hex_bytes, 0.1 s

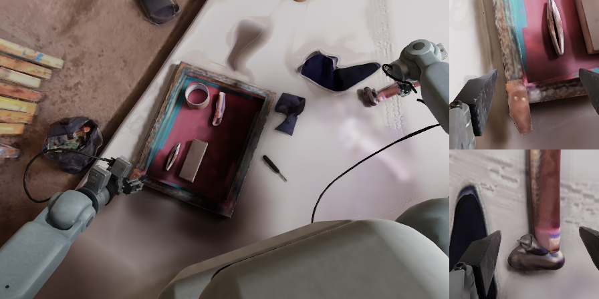R 562 1102 469, 23 96 18, 44 7 -90, 67. L -268 1054 170, 26 85 46, 87 0 -50, 68. Camera 1206, 0 98 22, 100 0 0

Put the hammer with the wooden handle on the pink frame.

8248108077FD7FD809594800800800800800800531
